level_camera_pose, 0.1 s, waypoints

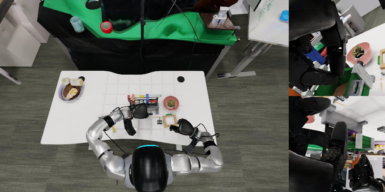R 162 952 208, -48 86 18, -83 -51 23, 26, tips -8 69 128, 0 105 125, -44 50 62. L -31 906 303, 1 94 35, -99 -4 14, 2, tips -14 -79 123, -8 -87 118, -52 -47 58. Camera 1077, -2 91 42, 100 2 0
R541738302452586518417449523026t500500500i500500500m500500500 L492726326501594535401496514002t500500500i500500500m500500500

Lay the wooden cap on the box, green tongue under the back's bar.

R541744305465591523409461512033t500501500 L492727326501594534401496514000t500499500i500499500
